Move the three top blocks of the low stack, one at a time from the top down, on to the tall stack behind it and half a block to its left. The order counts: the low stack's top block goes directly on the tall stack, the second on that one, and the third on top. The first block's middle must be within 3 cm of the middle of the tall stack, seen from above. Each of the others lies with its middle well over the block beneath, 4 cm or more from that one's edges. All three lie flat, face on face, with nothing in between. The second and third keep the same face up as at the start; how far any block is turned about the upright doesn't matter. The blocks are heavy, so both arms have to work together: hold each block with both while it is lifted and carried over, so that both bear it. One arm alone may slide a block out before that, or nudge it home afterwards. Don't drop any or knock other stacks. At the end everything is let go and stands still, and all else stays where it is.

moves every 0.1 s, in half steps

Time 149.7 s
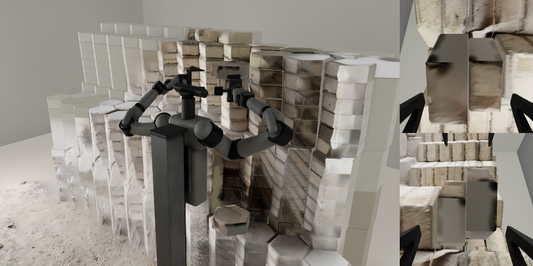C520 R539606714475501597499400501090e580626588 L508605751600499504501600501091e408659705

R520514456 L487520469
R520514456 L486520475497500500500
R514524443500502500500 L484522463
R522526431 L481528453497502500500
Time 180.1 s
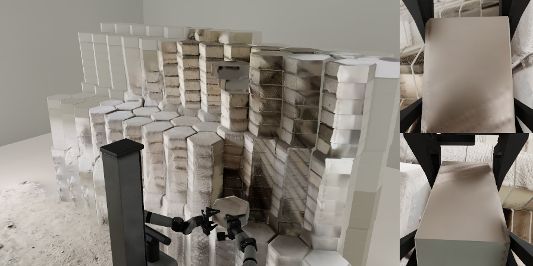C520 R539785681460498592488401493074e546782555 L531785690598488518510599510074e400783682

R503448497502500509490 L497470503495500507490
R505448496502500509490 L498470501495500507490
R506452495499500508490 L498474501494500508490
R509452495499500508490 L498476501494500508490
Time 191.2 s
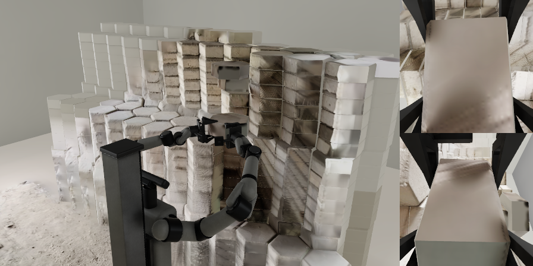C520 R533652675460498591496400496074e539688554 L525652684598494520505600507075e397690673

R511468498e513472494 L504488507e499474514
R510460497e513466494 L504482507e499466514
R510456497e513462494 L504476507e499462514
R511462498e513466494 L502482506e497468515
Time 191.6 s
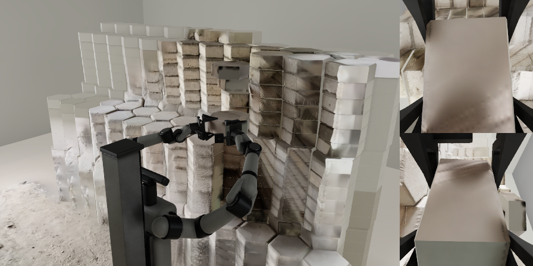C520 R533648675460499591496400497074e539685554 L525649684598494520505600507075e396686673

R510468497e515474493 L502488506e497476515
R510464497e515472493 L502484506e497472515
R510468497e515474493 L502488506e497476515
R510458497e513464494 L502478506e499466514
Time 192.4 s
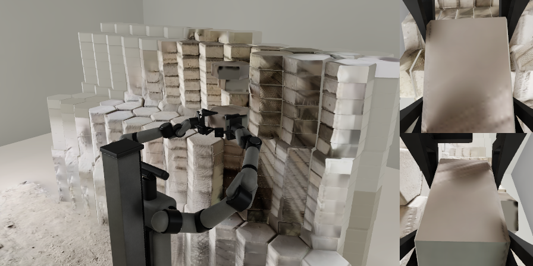C520 R533642675460498591495400496074e539678555 L524642684598493520505600507075e396680673

R511470498e515474493 L504490507495502504490e499474517
R510462497e515464493 L504482507495502504490e497466515
R510470497e515474493 L502490506495502504490e499474514
R510460497e515466493 L502482506e499466517
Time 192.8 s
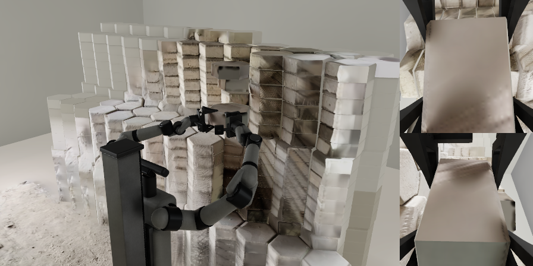C520 R533638675460498591495400496074e539674555 L525639684598494520505600507075e397676673

R510466497e515470493 L504486507e497470515
R510460497e512464495 L504480507495502504490e498466513
R510456497e510462494 L502476506e499462511
R510462497e512468495 L502482506e498470513
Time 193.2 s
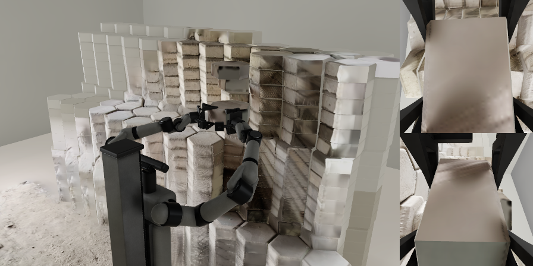C520 R533634675460499592496400497074e539670554 L525634684598494520505600507075e397672673

R510456497e512462495 L502476506e498464513
R510452497e512458495 L502472506e498460513
R510458497e513466494 L502478506e499466514
R512468495e515476493 L502488506e497476515
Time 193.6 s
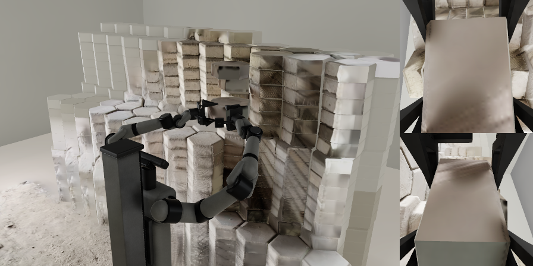C520 R533630675460499591496400497074e539666555 L525630684598494520505600507075e396667673

R509464495e515472493 L502484506e499472517
R510468497e515474493 L502488506e499476517
R509470495e515478493 L502490506e499478514
R510478494e513486494 L502498506e499486514
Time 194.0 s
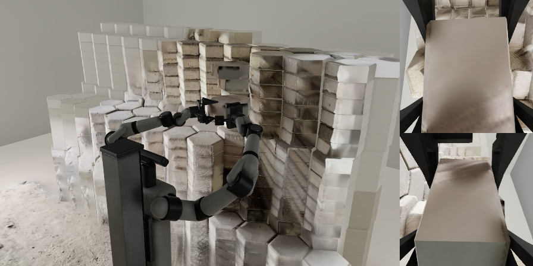C520 R533628675460499591496400497074e539664555 L525628684598494520505600507075e397665673

R510482497e513488494 L502502506e499490514
R509484495e513490494 L502504506e499490514
R510484497e513490494 L502504506e499490514
R509484495e513490494 L502504506e499490514
R509484495e513490494 L502504506e499490514
R509484495e513490494 L502504506e499490514
R510484497e513490494 L502504506e499490514
R509484495e513490494 L502504506e499490514
R509484495e513490494 L502504506e499490514
R509484495e513490494 L502504506e499490514
R509484495e513490494 L502504506e499490514
R510484497e513490494 L502504506e499490514
R509470495e500480500 L502490506e501482502
R509456495e499466498 L502476506e500468500
R510444494e502456499 L501464504e500458503
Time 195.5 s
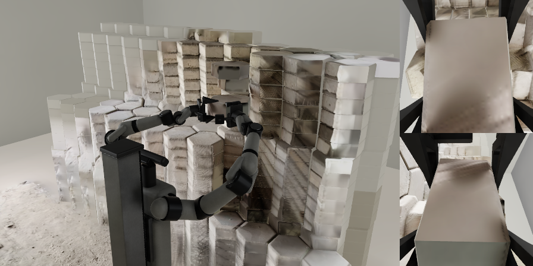C520 R534627676460499592496400497074e538662555 L525627684598495519504600506075e397664672

R509436492e507454496 L501456502e501454507
R509434492e507450496 L500454503e499450508
R510436494e509448495 L500456503e498450510
R509454495e510460494 L501474504e498462513
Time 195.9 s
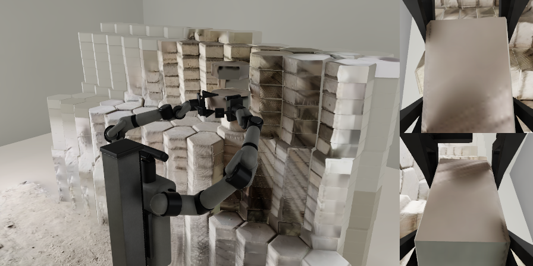C520 R533618675460499592496400497074e537655555 L525618684598494519505600507075e397656672

R509456495e510462494 L501474504e499464511
R510456497e510462494 L502476506e499462511
R511448498e512454495 L502470506e498454513
R512456495e513462494 L502476506e498462513
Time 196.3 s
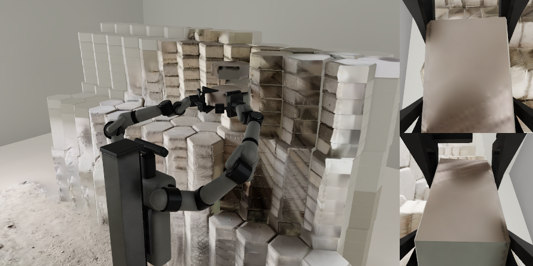C520 R533613675460499592496400497074e537649555 L525613684598494519505600507075e397651672

R509454495e510462494 L501474504e499462511
R509454495e510460494 L502472506e499460511
R510446497e512452492 L502466506e498454513
R512454495e513460494 L502474506e499462514
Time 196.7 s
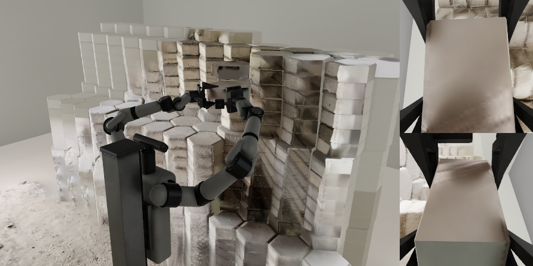C520 R533608675460499592496400497074e537644555 L525608684598494519505600507075e397646671

R510456494e512462492 L502474506e498462513
R510454497e512460492 L502474506e498460513
R512462495e513466494 L502482506e499468514
R512454495e515460493 L502474506e499462514
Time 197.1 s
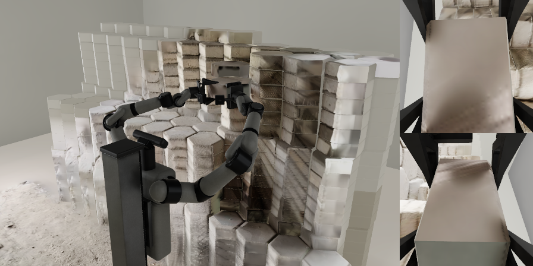C520 R533603675460499592496400497074e537640555 L525604684598494519505600507075e397641671

R512450495e513458494 L502470506e499458514
R509458495e513464494 L502478506e498464513
R509456495e510462494 L501476504e498462510
R509456495e510460494 L502476506e498462510
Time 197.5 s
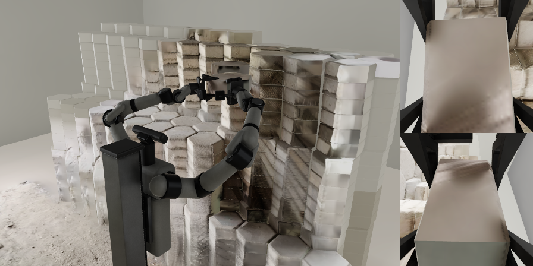C520 R533598675460498592496400496074e537635555 L525599684598494519505600507075e397637671

R510448497e510454494 L502470506e498456513
R510456497e513462494 L502476506e498464513
R509456495e512462492 L502476506e498462513
R509456495e510460494 L502474506e496460511
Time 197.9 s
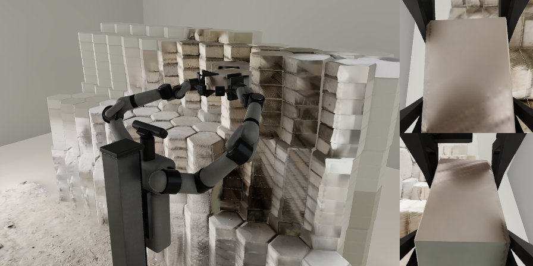C520 R533593675460498592496400496074e537630555 L525593684598494519505600507075e397631671

R510448497e512452492 L502468506e498454513
R512454495e513462494 L502474506e499462514
R509456495e512462492 L502476506e498462513
R510456497e510460494 L502476506e498460513
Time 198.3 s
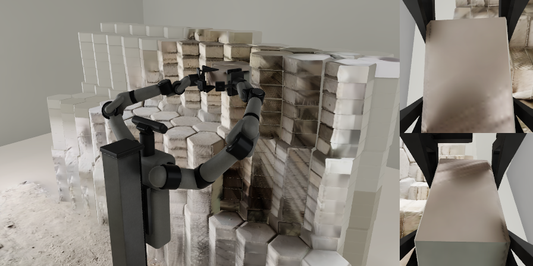C520 R533588675460498592496400496074e537624555 L525588684598494519505600507075e397626671

R510462497e513466494 L502482506e499468514
R512454495e515462493 L502474506e499462514
R512452495e515458493 L502472506e499458514
R509460495e513464494 L502478506e498464513
